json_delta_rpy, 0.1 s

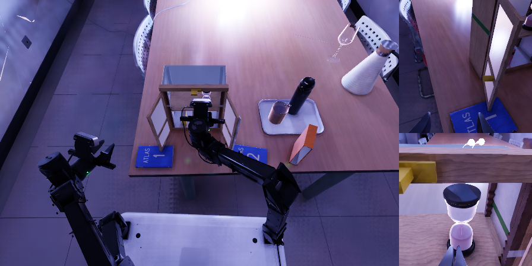R 441 -27 259, 99 -7 -11, -7 -100 0, 0. L 240 308 293, 89 -30 -34, -32 -95 -1, 38. Camera -100 -38 962, 51 3 -86, 3 -100 -2

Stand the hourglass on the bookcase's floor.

{"right": {"position": {"x": 0.6, "y": 0.2, "z": 0.0}}}
